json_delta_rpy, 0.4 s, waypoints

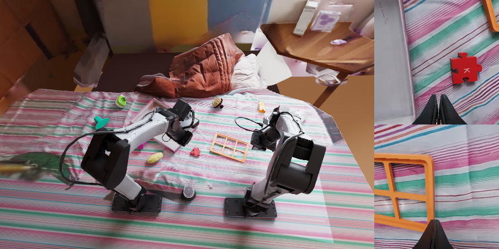R 245 -269 66, 8 24 -97, -31 -92 -26, 0. L 257 42 88, 16 -27 -95, -62 -77 12, 5. Camera -160 4 842, 56 4 -83, 4 -100 -2

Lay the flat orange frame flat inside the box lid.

{"right": {"position": {"x": 0.0, "y": 0.5, "z": 0.0}, "rotation": {"roll": -0.4, "pitch": -0.5, "yaw": -0.1}}, "left": {"position": {"x": 54.6, "y": -112.9, "z": 0.0}, "rotation": {"roll": -8.6, "pitch": 3.3, "yaw": 19.9}, "grip": 0.00}}
